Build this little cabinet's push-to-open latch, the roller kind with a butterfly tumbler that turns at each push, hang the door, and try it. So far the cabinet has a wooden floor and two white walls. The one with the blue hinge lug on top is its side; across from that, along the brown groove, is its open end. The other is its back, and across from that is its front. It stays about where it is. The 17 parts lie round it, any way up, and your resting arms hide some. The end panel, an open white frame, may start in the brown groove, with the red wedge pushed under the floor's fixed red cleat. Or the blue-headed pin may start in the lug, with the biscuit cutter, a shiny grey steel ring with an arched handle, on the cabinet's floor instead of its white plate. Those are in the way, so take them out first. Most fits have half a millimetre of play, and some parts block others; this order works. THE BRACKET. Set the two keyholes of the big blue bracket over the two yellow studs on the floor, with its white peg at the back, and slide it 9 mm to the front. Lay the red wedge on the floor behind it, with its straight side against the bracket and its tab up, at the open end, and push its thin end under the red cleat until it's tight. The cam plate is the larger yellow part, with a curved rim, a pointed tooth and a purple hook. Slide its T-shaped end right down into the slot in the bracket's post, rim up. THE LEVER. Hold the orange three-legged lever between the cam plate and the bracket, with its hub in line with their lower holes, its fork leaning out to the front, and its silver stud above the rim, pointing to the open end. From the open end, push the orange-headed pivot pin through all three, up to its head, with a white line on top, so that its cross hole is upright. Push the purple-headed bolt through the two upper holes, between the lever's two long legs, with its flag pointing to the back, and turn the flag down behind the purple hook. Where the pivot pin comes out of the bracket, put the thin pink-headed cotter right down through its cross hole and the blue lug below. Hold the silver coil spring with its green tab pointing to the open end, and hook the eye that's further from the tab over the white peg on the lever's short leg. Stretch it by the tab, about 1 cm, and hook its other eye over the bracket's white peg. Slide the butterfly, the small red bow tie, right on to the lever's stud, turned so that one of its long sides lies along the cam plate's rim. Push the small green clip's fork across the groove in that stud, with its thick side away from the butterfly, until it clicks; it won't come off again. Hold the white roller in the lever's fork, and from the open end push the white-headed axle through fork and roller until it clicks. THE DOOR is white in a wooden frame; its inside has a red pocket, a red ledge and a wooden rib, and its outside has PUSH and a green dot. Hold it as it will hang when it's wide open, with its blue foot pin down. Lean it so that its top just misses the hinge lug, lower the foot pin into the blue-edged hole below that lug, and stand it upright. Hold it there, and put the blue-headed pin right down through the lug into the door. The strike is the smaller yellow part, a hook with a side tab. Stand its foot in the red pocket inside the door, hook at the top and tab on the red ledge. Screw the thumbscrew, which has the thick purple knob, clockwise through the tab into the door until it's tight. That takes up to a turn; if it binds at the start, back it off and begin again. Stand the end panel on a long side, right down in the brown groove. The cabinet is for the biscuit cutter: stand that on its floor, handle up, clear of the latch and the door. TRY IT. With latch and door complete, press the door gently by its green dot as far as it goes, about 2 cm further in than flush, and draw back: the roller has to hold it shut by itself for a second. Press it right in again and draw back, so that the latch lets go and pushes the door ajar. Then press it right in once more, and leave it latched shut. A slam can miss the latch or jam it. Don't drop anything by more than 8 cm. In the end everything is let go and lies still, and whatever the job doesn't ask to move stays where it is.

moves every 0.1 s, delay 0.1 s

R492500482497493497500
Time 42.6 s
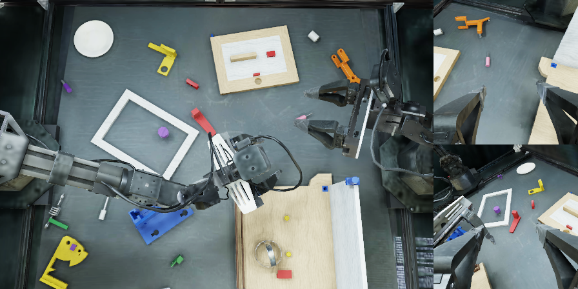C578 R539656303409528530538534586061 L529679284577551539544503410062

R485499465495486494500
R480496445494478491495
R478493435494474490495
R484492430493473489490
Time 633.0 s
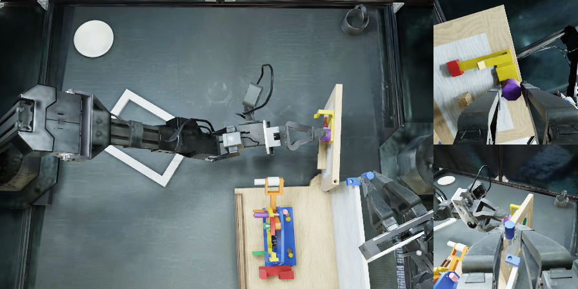C578 R564646271461526588591500540011 L556671294598482511484403480022

L502495500
L502495499
L502494499
L502494499
L502494499
L502496499
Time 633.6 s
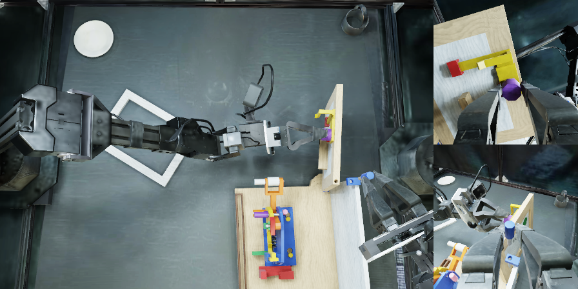C578 R564646271461526588591500540011 L556670294597480511483404480022

L501498501
L501498501
hold
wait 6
L500502500
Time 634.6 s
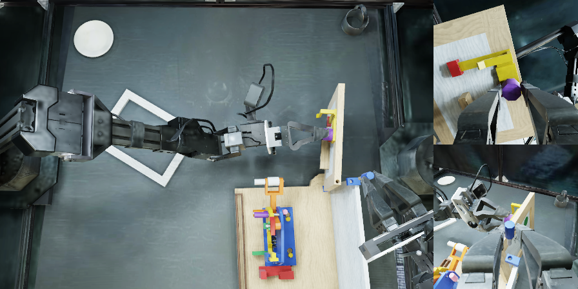C578 R564646271461526588591500540011 L556670294597480511482404480022

L500502500
L501503500
L502503500
L501503500
L501503500
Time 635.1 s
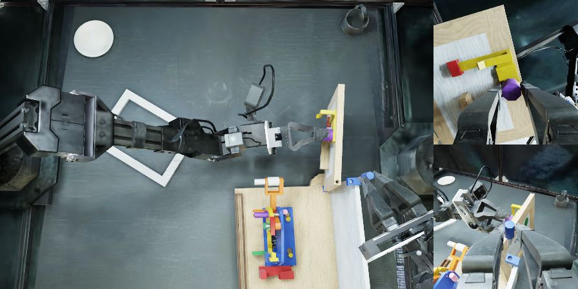C578 R564646271461526588591500540011 L557671294597480511482404480022

L500503500
L500503500
hold
hold
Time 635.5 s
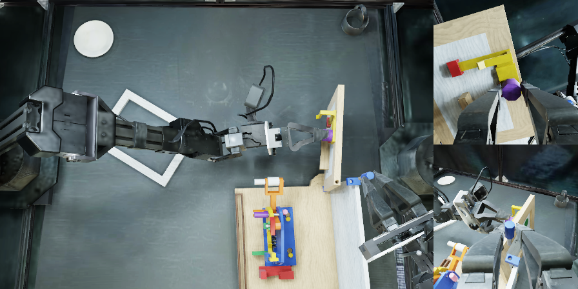C578 R564646271461526588591500540011 L557672294597479511482404479022

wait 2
L501500500
hold
L501502500
L501502500
L501503500
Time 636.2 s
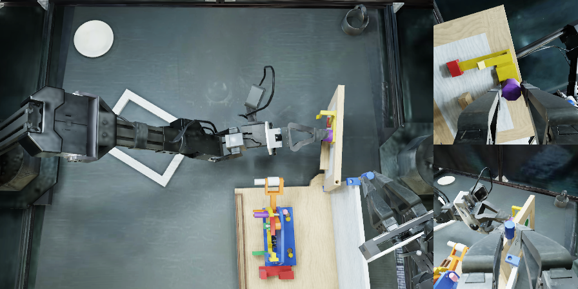C578 R564646271461526588591500540011 L557672294597479511482404479022

L501504500
L500504500
L500503500
L500504500
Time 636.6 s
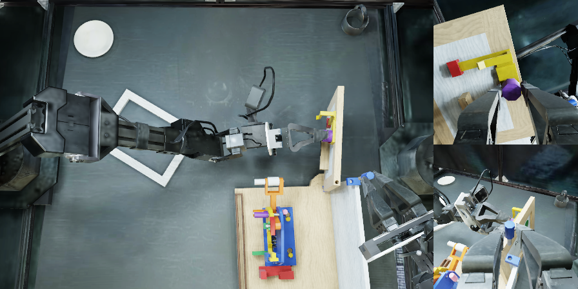C578 R564646271461526588591500540011 L557673294597479511482404479022

L500504500
L500504500
L500505500
L500506500
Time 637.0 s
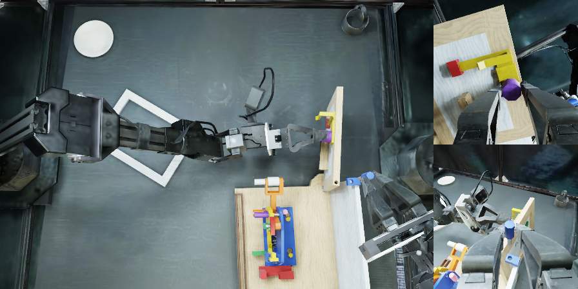C578 R564646271461526588591500540011 L557674294597479511482404479022

L500505500
L500505500
L500503500
L500503500
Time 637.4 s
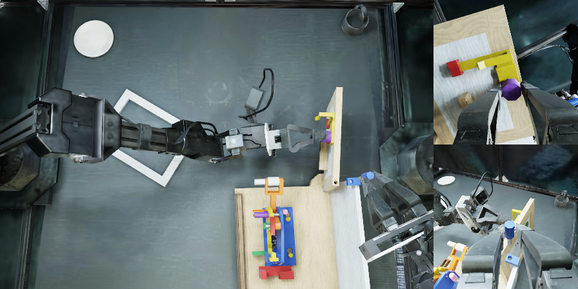C578 R564646271461526588591500540011 L557675294597479511481404479022

L499503500
L499504500
L500503500
L500503500
L500503500
L499504500
L499504500
L499504500
L500503500
L500503500
hold
L500503500
L500503501
L499504500
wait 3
L500502499
L500502499
L500502499
L500502499
L500502499
R500505499 L502501499500500503490
R500508500 L505500499500500505490
R501512500 L507499499501500507490
R501512500 L508497496501500507490
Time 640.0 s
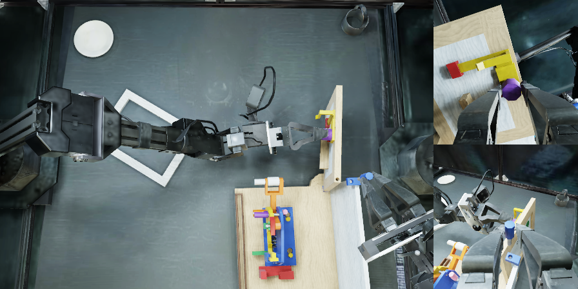C578 R564648271461526588591500540011 L558675295598483512485403480022

R501513500 L507498495502500507490
R500512500 L507497496502500506490
R500509500 L505498494502501505490
R501508500 L505498495502501505490
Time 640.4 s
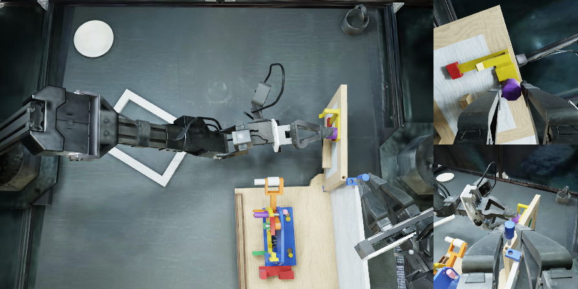C578 R564651271461526588591500540011 L560675296599489512492402480022

R501508500 L506498494502501506490
R501508500 L505497494501501504490
R501509501 L503497494
R501506501 L501497494
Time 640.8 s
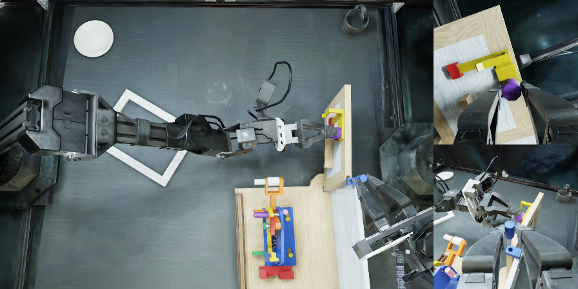C578 R564654271461526588591500540011 L562675296599494512496402480022

R501504500 L500497495
R501502500 L500497493
R501502500 L500498493
L500498495
L500498493
L500498493
L500498493
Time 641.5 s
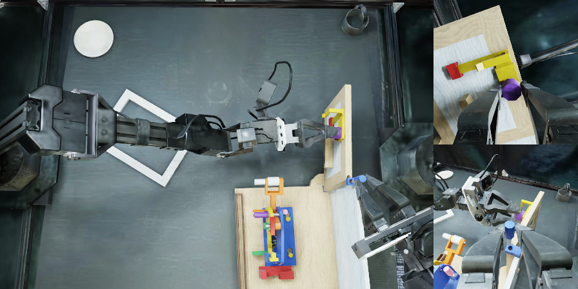C578 R564654271461526588591500540011 L562675296599494512497402480022

L500497493
L500498493
L500498494
L500498495
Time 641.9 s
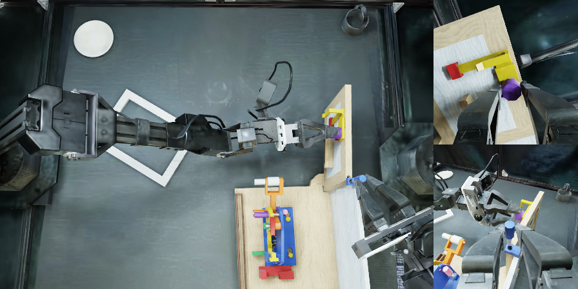C578 R565655271461526588591500540011 L562675296599494512497402480022

L500499496
L500499496
L500499496
L500499496
L500498496
L500498495
L500499497
L500499497
L500499497
L500499497
L500499496
L500499497
L500499497
R500501500 L500498496501500500490
R500502501 L500497495
R500504501 L500497495502500500490
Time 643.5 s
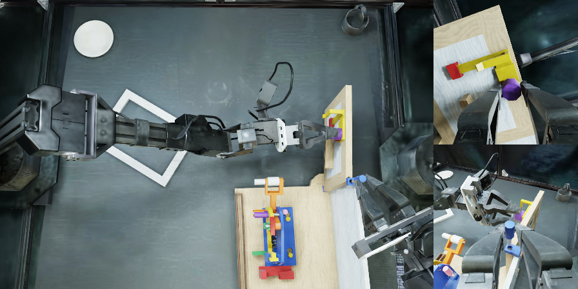C578 R565655271461526588591500541011 L562675295599495512497403478022

R500504501 L500496496502500500490
R500503500 L499497495502501500490
L499498495502501500490
L499498496
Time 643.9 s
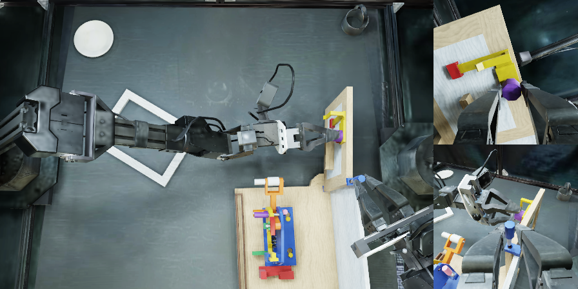C578 R564656271461526588591500541011 L562674294599495512498403476022

L500498498
hold
L500499502
hold
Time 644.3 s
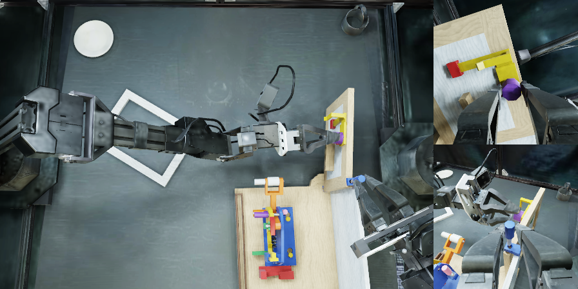C578 R565656271461526588591500541011 L562674293599495511497403475022

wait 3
L499500502
hold
R500501501 L500500502
R500502501 L500500503499499499490
L500501504498500500490
R500502501 L500502505
R500503501 L500502505
R500503500 L500502506
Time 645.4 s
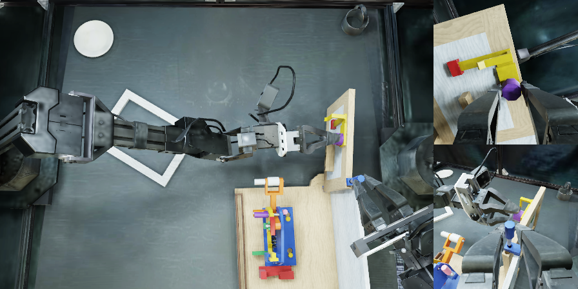C578 R565657271461526588591500541011 L562673292599494510497403476022

R500503500 L500502506
R500503500 L500502506
R500503500 L500502505
R500503500 L500502506
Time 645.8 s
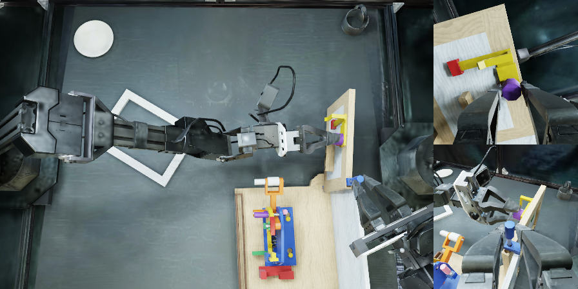C578 R565658271461526588591500541011 L562673292599494510497403476022

R500503500 L500502506
R500502501 L500502506
L500502505
L500502505
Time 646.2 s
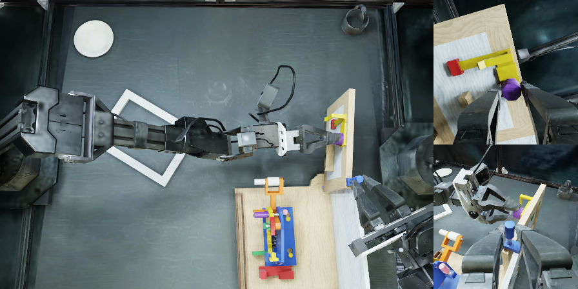C578 R565658271461526588591500541011 L562673292599494510497403476022

L500501505
L500502505
L500501504
L500501503
L500501503
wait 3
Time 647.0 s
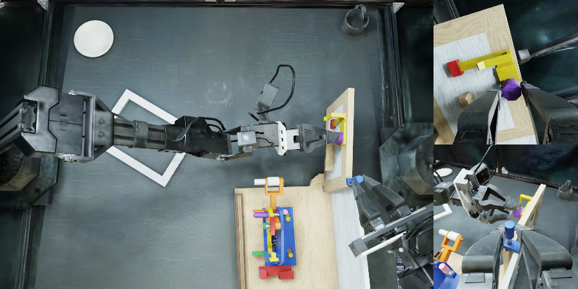C578 R565658271461526588591500541011 L562674293599495510497403476022

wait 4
R500500500 L500501501499499500490
R500501499 L500501502
R500502500 L500501500498500500490
R500502500 L501501500
hold
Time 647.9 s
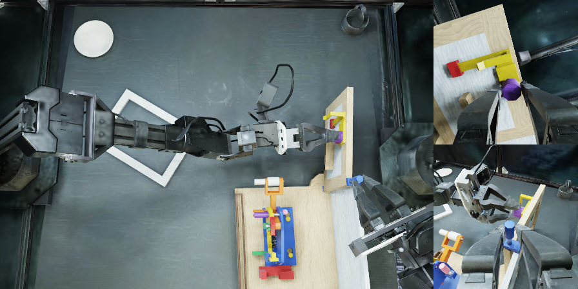C578 R565659271461526588591500541011 L562674294599495511497402478022

hold
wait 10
R500501500
R500502500
L500499499
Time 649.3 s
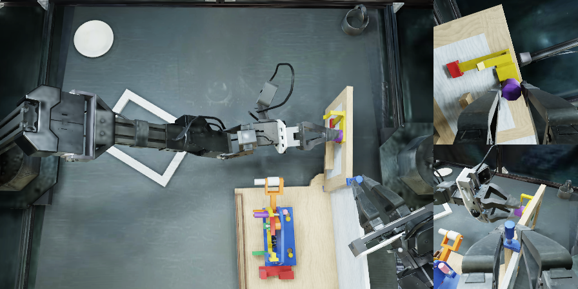C578 R565659271461526588591500541011 L562674294599495511497402478022

R500502500 L500500499
R500503500 L500498499
R500503500 L500498499
R500504500
R500504500
R500504500
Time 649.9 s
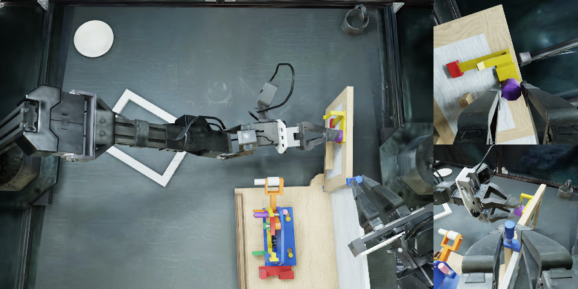C578 R565659271461525588591500540011 L562674294599495511497402478022

R500505500
R500504500
R499503500
R500503500
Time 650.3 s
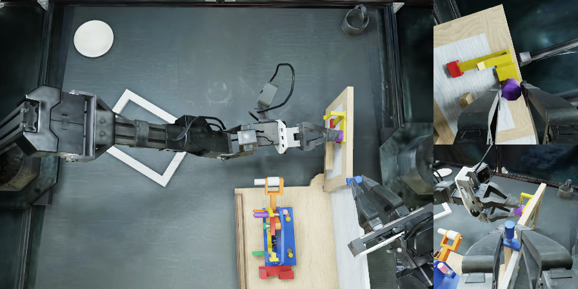C578 R565660271461525589591500540011 L562674294599495511497402478022

R500503500
R499503500
R500503500
R499503500
R500503500
R500503499 L499499500
R501502499 L500498499
R501503499 L500497500
R501503500 L499497500
R501505500 L500497500
R501505500
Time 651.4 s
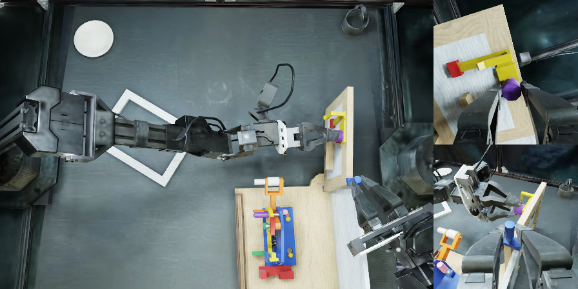C578 R565661271461525588591500541011 L562674294599495511497402479022

R500505500 L499498500
R501506500 L499498500
R501506500 L499498500
R501506500 L499498500
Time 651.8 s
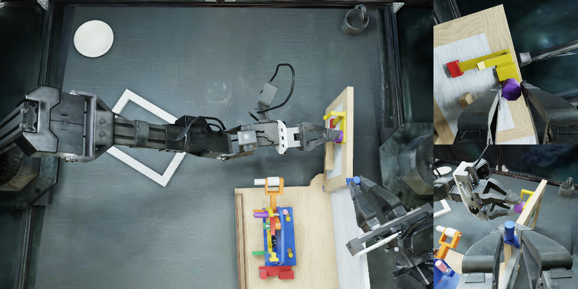C578 R565663271461525588591500541011 L562674294599495511497402479022

R500507500 L500498500
R500507500 L500497500
R500506500 L499498500
R500500500500500500490 L500500500
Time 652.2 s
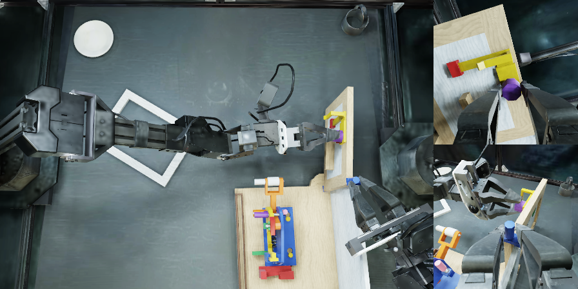C578 R565663271461525589591501540011 L562674294599495511498402479022

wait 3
R500500500500500500514
R502498500
R501499500500500500510
hold
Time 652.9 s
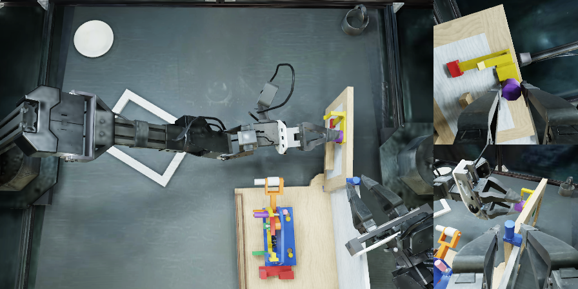C578 R565663271461525589591501540023 L562674294599495511498402479022

R501498501
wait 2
R503493496
R506488490
R509480480
R511475471
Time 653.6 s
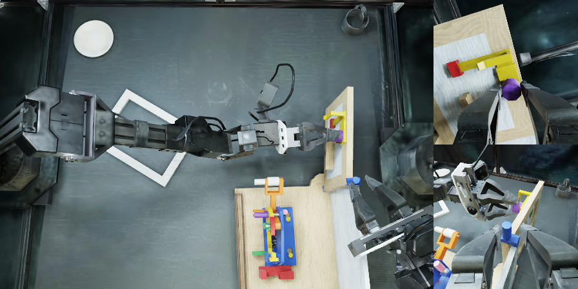C578 R566661270462524589592500540023 L562674294599495511498402479022

R508481479
R504490488
R501495495
R500497496
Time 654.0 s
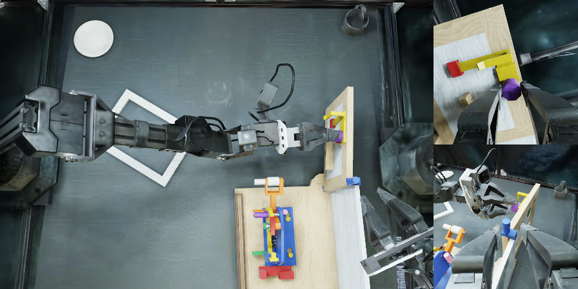C578 R569656265461523589592500540023 L562674294599495511498402479022

R500497496
R500497496
R500497496
R499497496
R500498497
R499498498
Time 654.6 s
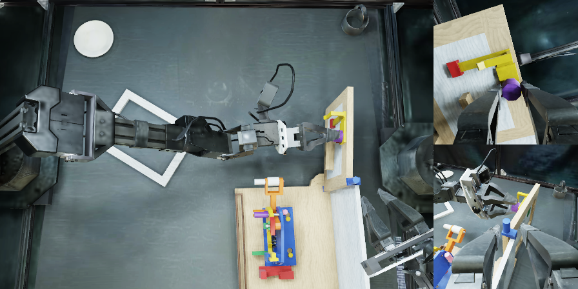C578 R569656264461524589592500540023 L562674294599495511498402479022

R500498498
R500499498
R500499498
R500499498
R499498497
R499498497
R500499498
R500499498
R500499498
R500499498
hold
hold
R500499498
R500499498
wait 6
L500501500503500500505
L500501499506500500500
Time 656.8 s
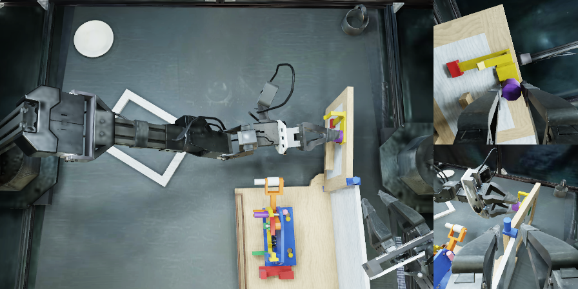C578 R569655264461524589592501540023 L562674294599495511497402478022

L500501499508500499500
L500501499508500499500
L500500500500500500500
L500500500500500500500
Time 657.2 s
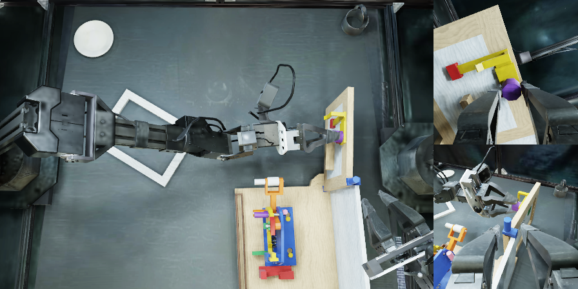C578 R569655264461524589592501540023 L562674293599494511497404472022

hold
hold
hold
L500500500500500500514
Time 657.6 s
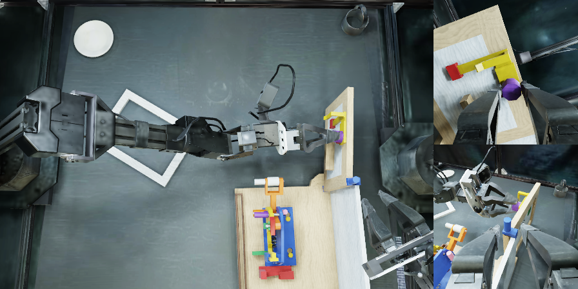C578 R569655264461524589592501540023 L562674293599494511497404473022

hold
hold
L500500500500500500492
L500500500500500500491
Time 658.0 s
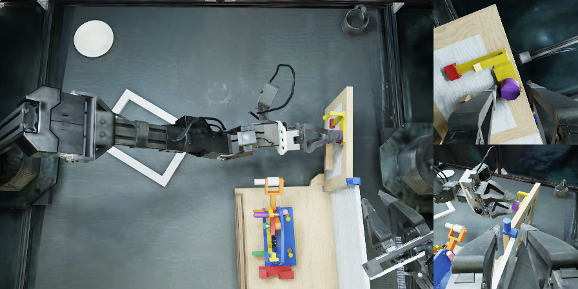C578 R569655264461524589592501540023 L562674293599494511497404472033

L500500500500500500494
hold
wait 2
L500502501500500501508
L500500501500500500508
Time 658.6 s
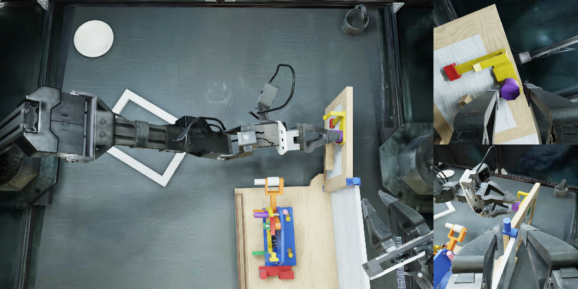C578 R569655264461524589592501540023 L562674293599493511497404472028

L500500500500500500505
hold
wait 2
L492502500
L485502499
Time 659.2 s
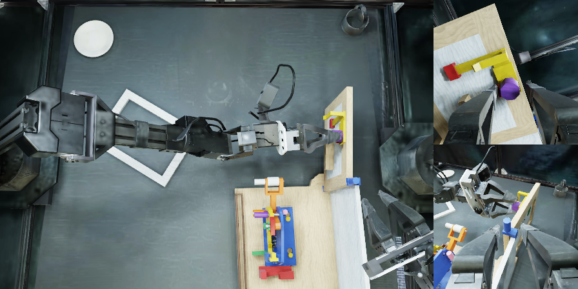C578 R569655264461524589592501540023 L562674293599494511497404472034

L487501499
L487498498
L486498497
L486498498
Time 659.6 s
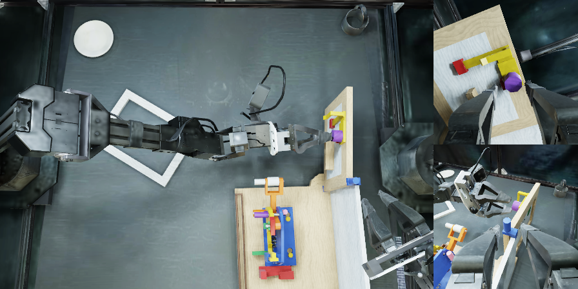C578 R569655264461524589592501540023 L558675294599494511497404472034

L488499498
L490498498
L490499497
L491498497
